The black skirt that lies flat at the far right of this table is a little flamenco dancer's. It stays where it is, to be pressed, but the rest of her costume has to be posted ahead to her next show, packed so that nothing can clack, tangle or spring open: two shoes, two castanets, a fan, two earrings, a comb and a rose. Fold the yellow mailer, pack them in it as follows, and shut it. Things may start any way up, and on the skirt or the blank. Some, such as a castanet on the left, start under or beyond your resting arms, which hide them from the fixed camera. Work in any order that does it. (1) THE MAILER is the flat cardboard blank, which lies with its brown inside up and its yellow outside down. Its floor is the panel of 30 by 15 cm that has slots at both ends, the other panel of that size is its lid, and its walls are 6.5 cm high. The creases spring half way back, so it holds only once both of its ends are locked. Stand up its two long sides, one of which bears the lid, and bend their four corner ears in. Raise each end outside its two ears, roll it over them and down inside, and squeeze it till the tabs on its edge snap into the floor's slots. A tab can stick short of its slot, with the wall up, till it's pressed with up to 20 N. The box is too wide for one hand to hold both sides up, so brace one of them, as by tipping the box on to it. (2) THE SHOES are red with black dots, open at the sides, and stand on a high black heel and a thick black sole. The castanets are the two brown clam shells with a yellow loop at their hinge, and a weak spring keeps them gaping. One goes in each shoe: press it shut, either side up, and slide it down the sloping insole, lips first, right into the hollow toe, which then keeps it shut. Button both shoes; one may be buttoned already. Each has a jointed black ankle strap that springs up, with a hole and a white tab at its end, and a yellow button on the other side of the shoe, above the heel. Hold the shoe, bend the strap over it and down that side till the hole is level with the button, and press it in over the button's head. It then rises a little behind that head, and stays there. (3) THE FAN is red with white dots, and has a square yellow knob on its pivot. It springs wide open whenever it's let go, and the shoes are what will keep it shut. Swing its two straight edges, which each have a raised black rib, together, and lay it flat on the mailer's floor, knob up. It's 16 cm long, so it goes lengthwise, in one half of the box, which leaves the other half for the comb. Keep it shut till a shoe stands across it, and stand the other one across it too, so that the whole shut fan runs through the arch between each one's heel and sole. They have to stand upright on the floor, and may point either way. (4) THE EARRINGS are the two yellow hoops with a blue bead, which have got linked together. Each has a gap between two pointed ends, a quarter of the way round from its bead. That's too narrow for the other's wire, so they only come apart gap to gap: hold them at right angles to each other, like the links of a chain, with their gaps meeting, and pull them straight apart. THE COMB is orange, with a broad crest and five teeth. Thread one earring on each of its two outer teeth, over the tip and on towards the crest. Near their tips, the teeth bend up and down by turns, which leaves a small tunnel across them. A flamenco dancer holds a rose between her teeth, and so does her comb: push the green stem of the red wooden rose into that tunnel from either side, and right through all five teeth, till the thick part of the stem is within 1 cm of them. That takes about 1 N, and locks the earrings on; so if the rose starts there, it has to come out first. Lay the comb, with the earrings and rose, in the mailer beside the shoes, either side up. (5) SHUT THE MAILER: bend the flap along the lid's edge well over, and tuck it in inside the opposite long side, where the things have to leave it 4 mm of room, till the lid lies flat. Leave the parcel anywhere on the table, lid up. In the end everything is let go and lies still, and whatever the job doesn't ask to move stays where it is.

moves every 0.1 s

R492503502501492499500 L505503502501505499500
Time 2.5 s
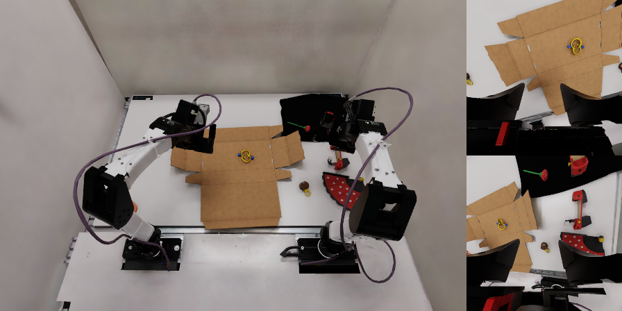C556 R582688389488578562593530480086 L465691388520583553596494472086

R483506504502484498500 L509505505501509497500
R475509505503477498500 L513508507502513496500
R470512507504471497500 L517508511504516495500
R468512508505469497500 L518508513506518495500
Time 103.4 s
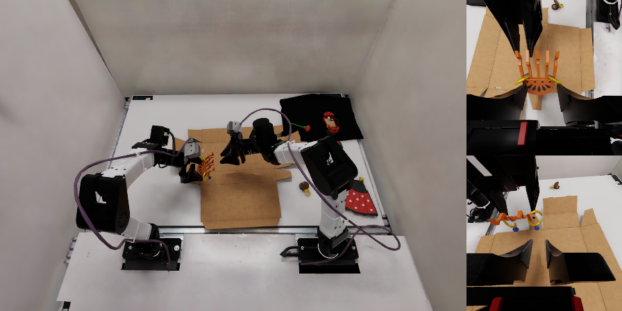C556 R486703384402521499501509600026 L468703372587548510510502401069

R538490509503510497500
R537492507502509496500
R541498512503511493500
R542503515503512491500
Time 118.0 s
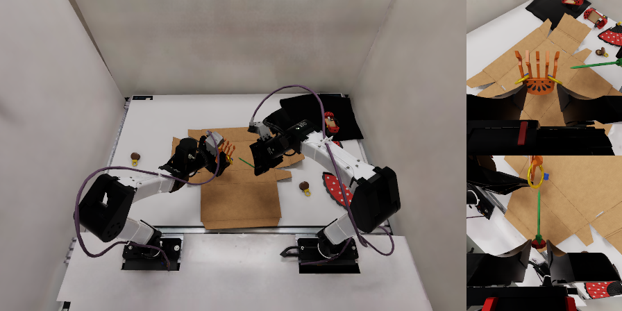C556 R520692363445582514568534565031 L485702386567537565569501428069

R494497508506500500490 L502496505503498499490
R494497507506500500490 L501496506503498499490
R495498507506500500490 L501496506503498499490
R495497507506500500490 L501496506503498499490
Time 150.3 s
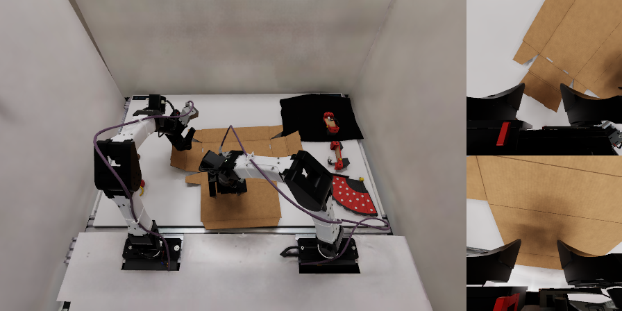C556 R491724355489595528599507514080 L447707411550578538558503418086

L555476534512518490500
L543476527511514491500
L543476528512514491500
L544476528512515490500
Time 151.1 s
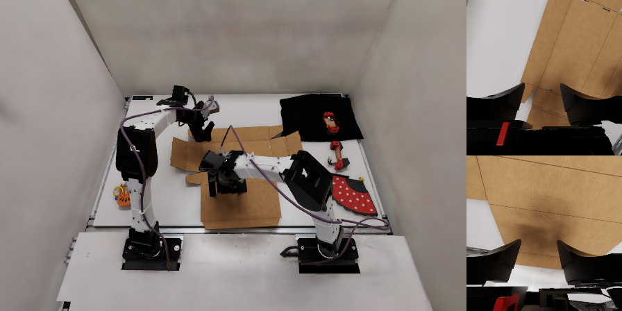C556 R491724355489595528599507514080 L468709423563572529538505407086

L533495526508509494500
L525495521507507495500
L520493518506505495500
L519492518506504495500
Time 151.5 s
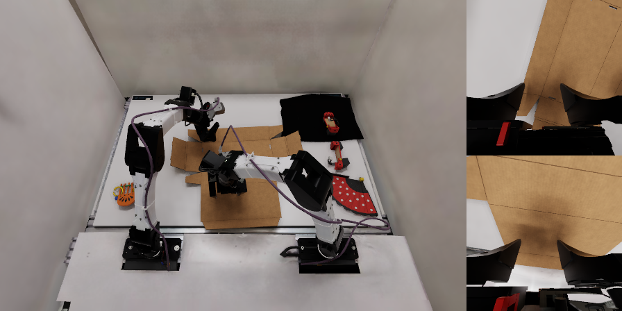C556 R491724355489595528599507514080 L473716428565572525533504406086

L518490517506504495500
L517488515507503495500
L517487515507503496500
L517486515507503496500
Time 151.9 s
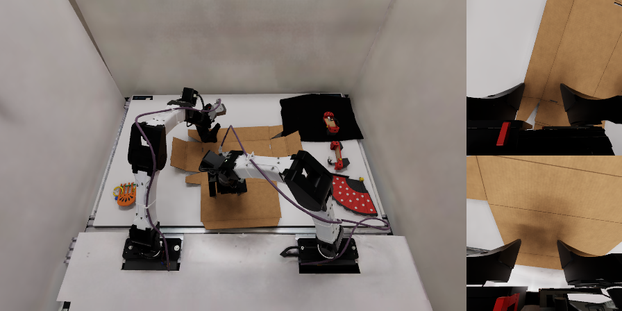C556 R491724355489595528599507514080 L474719429564573524532503405086

L516487516507503496500
L516488517507503496500
L514486515507502496500
L513482514508502496500
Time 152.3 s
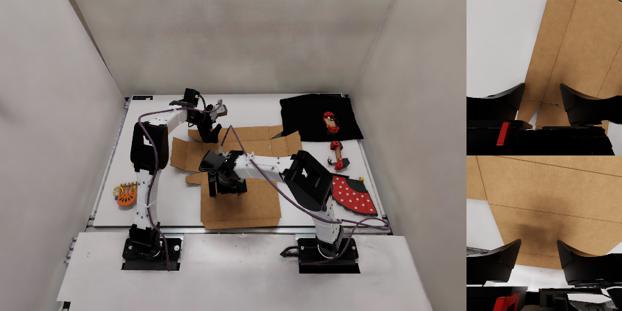C556 R491724355489595528599507514080 L475722430564573523532502405086

L513480513508502496500
L513479513508502496500
L513479513508502496500
L513479513508502496500
L513479513508502496500
L513479513508502496500
L512480513508502496500
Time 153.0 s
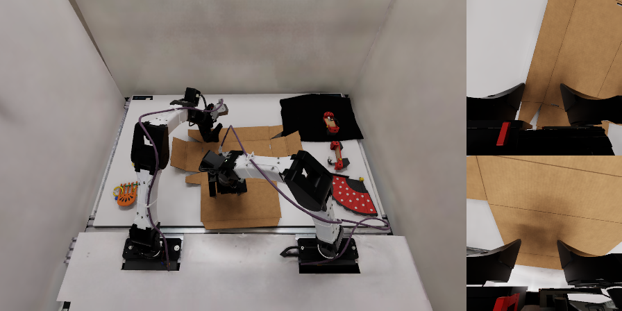C556 R491724355489595528599507514080 L477720431565572524531504405086

L509484511506501496500
L505488508504501497500
L503491505503501497500
L503492504502501497500
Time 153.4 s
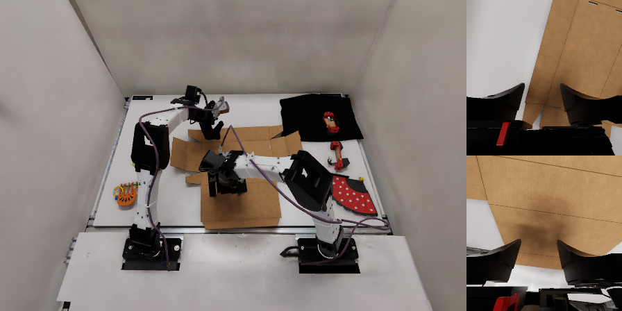C556 R491724355489595528599507514080 L478718432566571526530506405086

L502494502502501497500
L502494502502501497500
L502495502502501497500
L502495502
L502495502
L502495502
L502495501
L503495501
L502495501
L502495501
L502495501
L502495501
L502495501
L502496501
L502497500
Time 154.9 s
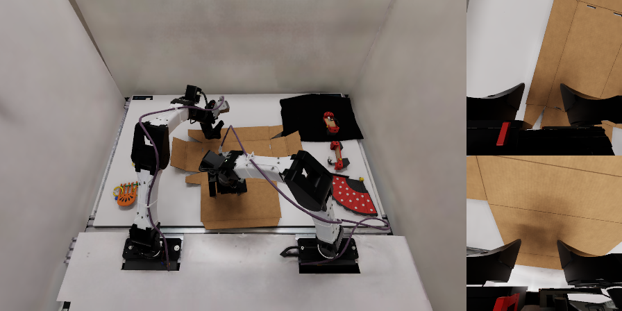C556 R491724355489595528599507514080 L479717433567569526530507405086

L501498499
L500498499
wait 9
R500506500499500498500 L499507499498500501500
R499513500498500497500 L500514499497500501500
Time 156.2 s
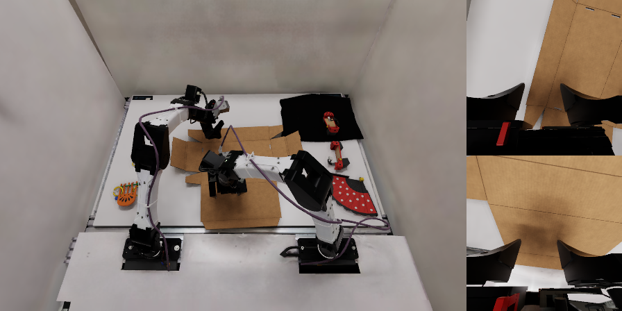C556 R491724355490595528599507514080 L479717433568569526529507405086

R499518500498500496500 L500520500496500501500
R499520500497500496500 L500524500496500502500
R497516501498500497500 L500528500495500502500
R495508502 L500525501495500502500
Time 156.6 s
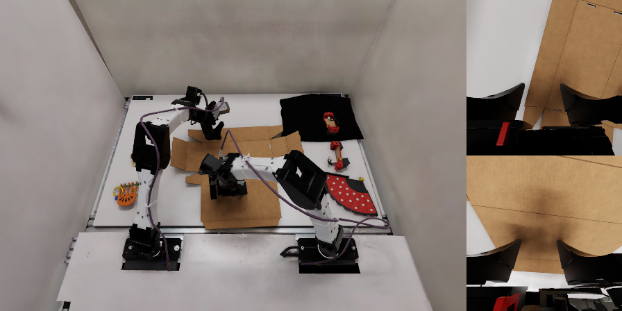C556 R492730354494597525599502514080 L479720433568570525529505405086

R494506503 L500523501496500502500
R494507503499500499500 L500519502497500501500
R494510503 L500517503
R494512503499500498500 L500518504498500501500
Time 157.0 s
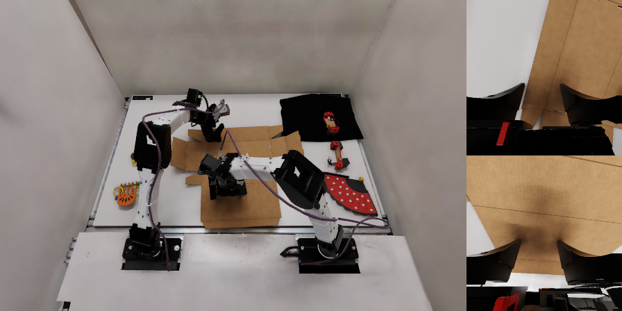C556 R492731354495597525599501514080 L479723432567570523529503404086

R495512502 L501520504497500501500
R495511502 L501518504
R495511502 L501513505
R495511502 L501508504
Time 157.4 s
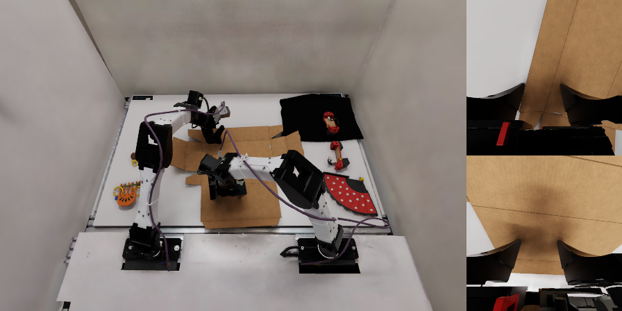C556 R492731354496597524599501514080 L479726432567571522529502404086

R495511502 L501506505
R496511502 L501507504
R496510502 L501507504
R496510502 L501507504
R496511502 L501507504
R496511502 L501507504
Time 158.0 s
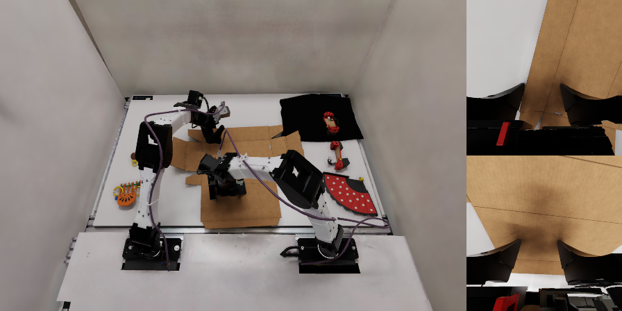C556 R491731354496597524599500514080 L479726432567571522529502404086

R497510502 L501507504
R497510502 L501507503
R497511501 L500506500
R497511502 L500504499
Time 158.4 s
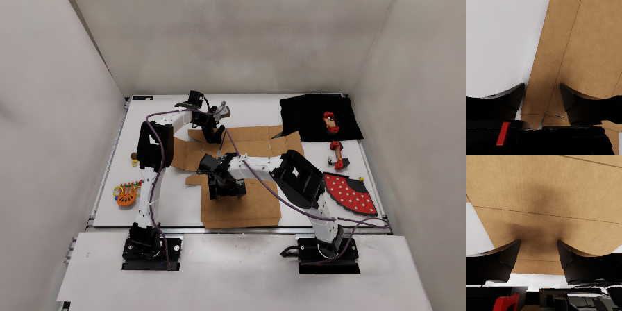C556 R491731354496597524599500514080 L479728433567571522529502404086

R497511502
R497510502
R497510502 L500500491
R497510502 L501500483
R497510502 L501500475
R497510501 L500495471
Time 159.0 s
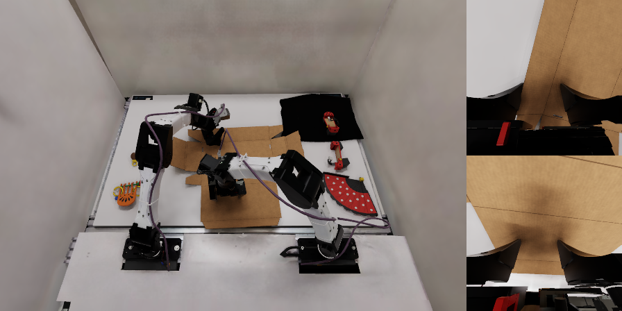C556 R491731354496597524599500514080 L479729431567570522529502404086

R497511501 L499491471499502501500
R497511502 L499487473498504502500
R497511502 L500484470496506502500
R497511502 L499482466495508502500
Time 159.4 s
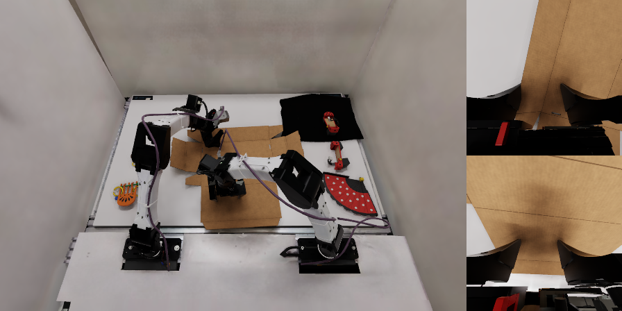C556 R491731354496597524599501514080 L478727429568570523526506404087

R497511502 L499483463494509501500
R497511502 L499485462494511501500
R497511502 L499489461493512500500
R497511502 L498491460492512500500
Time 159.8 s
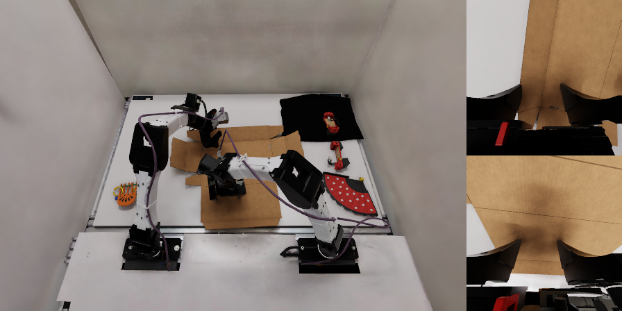C556 R491731354496597524599501514080 L477723426568571519517509402087

R497511502 L499493459492511499500
R497511502 L499493459491510499500
R497510502 L499494457490509499500
R497511502 L499497456489509499500
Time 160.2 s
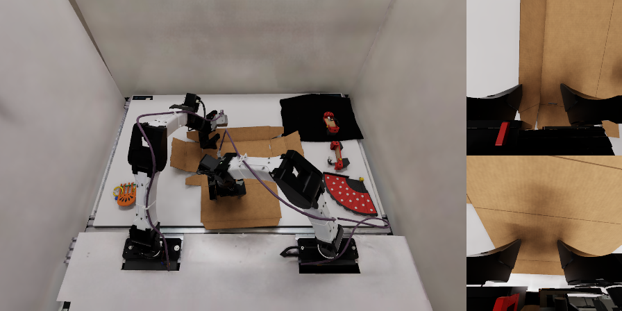C556 R491731354496597524599501514080 L477722423568572514509512401087

R497510502 L499499464489507499500
R497510502 L499501471488505498500
R497510502 L499503477488503498500
R497510502 L499503483488502499500
